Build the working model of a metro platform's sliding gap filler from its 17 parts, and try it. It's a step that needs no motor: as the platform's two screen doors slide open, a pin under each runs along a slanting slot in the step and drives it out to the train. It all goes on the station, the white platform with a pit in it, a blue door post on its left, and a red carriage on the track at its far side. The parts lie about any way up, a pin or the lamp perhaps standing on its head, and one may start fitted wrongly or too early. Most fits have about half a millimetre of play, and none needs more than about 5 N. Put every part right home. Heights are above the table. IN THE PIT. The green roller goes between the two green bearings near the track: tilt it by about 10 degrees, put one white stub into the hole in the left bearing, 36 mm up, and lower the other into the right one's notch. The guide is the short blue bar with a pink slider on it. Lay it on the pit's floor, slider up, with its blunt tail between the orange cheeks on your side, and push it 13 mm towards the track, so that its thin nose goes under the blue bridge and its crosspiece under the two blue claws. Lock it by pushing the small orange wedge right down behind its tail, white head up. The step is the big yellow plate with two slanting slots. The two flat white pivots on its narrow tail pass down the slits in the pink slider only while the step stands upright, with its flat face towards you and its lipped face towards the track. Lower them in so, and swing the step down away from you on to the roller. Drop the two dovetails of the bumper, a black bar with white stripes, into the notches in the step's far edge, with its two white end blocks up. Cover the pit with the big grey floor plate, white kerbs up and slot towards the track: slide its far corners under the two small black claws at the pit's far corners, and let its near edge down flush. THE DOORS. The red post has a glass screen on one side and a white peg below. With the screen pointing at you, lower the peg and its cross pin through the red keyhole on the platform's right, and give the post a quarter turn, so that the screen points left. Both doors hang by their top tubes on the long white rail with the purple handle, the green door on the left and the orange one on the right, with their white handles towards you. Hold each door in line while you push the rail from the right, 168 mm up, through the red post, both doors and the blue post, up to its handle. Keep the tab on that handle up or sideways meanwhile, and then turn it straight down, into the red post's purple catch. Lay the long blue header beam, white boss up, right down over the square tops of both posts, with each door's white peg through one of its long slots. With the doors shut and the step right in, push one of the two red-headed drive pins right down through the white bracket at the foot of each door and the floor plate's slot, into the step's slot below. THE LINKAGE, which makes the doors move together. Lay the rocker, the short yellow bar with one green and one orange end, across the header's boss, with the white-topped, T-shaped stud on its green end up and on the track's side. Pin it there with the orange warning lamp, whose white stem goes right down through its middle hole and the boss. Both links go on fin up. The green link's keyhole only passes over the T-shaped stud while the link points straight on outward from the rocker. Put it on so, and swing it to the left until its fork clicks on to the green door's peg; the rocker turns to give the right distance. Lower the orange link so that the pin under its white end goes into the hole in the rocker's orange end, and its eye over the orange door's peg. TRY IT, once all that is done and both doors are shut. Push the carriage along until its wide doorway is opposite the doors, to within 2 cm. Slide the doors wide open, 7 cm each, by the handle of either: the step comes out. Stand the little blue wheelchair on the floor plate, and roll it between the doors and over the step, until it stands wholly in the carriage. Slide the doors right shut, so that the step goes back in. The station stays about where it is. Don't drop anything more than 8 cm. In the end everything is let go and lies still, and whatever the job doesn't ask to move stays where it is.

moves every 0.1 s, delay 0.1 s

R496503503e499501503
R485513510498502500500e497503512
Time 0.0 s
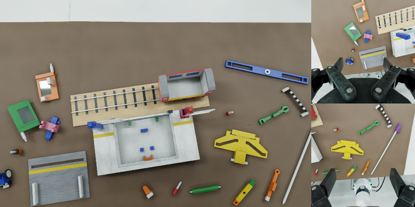C581 R615621269503600498600497494088e610581156 L392614266502600496600498491087e404583158

R469528521496505500500e494506526
R450547533493508500500e492512544
R433566543490511502500e492519560
R420580547487513504500e494527574
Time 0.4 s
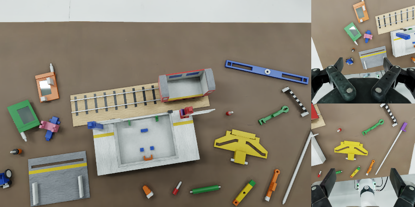C581 R603631273504600492599495489088e608584163 L392614266502600496600498491087e404583158

R412588547485516508500e499536583
R408588543484519513500e506544585
R406580536483521517500e513550583
R408566528482523521500e520555576
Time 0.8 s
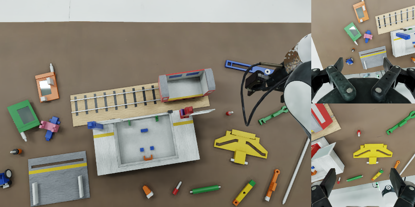C581 R579656282498598478597496477088e606591180 L392614266502600496600498491087e404583158

R413547522481524523500e525557568
R421528519481525525500e528556558
R433510518481524525500e529553548
R446496517483522524500e527548538
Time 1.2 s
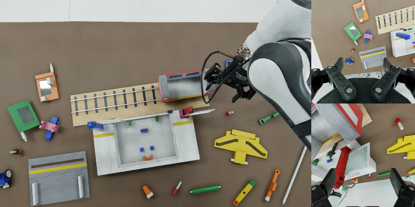C581 R553674286476590464590506456088e611605199 L392614266502600496600498491087e404583158

R460488516485519521500e524540529
R473485513489514516500e518530520
R484487509493509511500e512519512
R489489506496506507500
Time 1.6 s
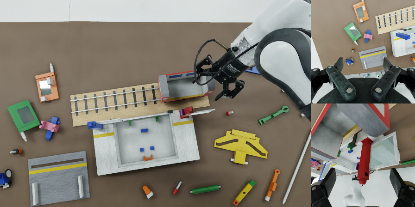C581 R543674289455579458579513440088e617615207 L392614266502600496600498491087e404583158

R492490503497504505500
R493491502498503504500
R494492502498502504500
R494493502498502504500
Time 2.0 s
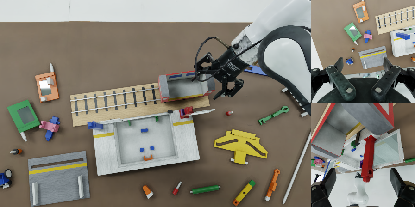C581 R542672290453578458578514439088e618616208 L392614266502600496600498491087e404583158

R496495502498502504500
R497497501498501503500
hold
hold
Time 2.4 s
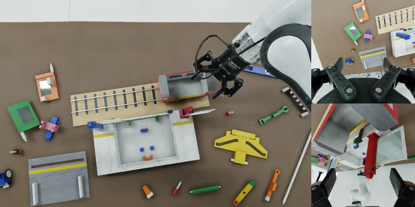C581 R541671290450576458576515437088e618617208 L392614266502600496600498491087e404583158

hold
hold
R501499498
R501499498
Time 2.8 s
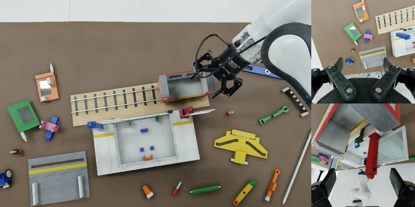C581 R540671290449575458576516437088e618618209 L392614266502600496600498491087e404583158

hold
hold
hold
hold
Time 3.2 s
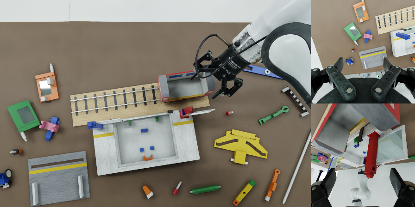C581 R540671290450575457576515437088e618618209 L392614266502600496600498491087e404583158

R501486500
R501472500
R500449499502499499500
R499431498503499500500
R499426485510490500461
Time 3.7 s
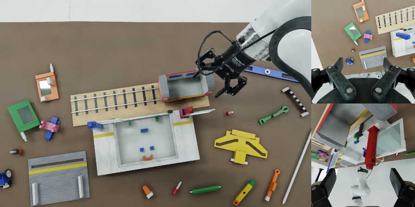C581 R541660290450575457577516438088e617617208 L392614266502600496600498491087e404583158

R500427473516483500461
R502437458523473500462
R506447449527467499479
R511459442529462497494
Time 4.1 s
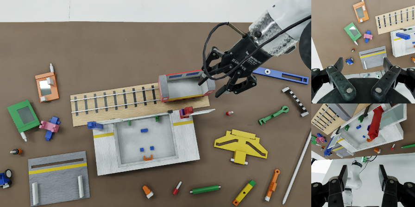C581 R538637281453579460586530458048e614609202 L392614266502600496600498491087e404583158

R517469438530460495500
R519483441527462493500
R520493446525464492500
R518503454521468491500
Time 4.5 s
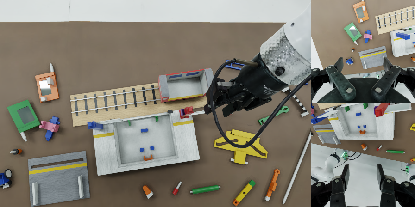C581 R539624265464587465593537498048e616596189 L392614266502600496600498491087e404583158

R516508461518471492500
R513511467515474493500
R512513472514477494500
R512518477512479493500
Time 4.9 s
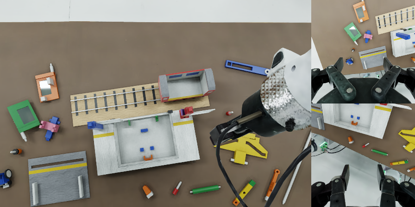C581 R540619249477593471587533536048e610586170 L392614266502600496600498491087e404583158

R513520486512484492500
R515525485513483488500
R515522477516478488500
R515517467516472489500
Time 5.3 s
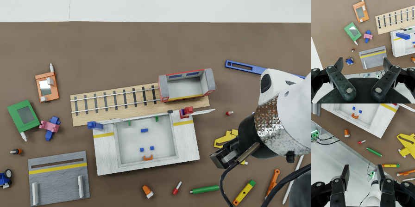C581 R541622244483595474580529553048e597582155 L392614266502600496600498491087e404583158

R515523457516466490500
R515530451516463490500
R516546450514462490500
R517559452514462490500
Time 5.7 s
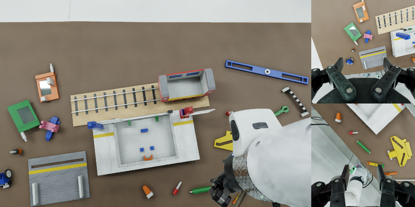C581 R541629229500598482553516583048e583585133 L392614266502600496600498491087e404583158

R520572456512465490500
R523579460511468490500
R525583466510471490500
R526585470509474491500
